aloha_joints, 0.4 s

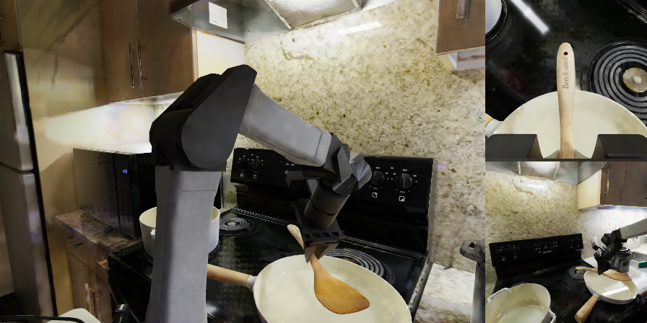R joints -11 98 74 -46 -34 -55, 366 -6 97, 38 49 -78, 77 -64 -3, 15. Camera -139 -260 386, 74 65 -14, 66 -75 -3
[-0.196, 1.714, 1.294, -0.810, -0.592, -0.957, 0.20]

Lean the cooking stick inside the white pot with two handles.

[-0.198, 1.677, 1.312, -0.831, -0.599, -0.944, 0.00]
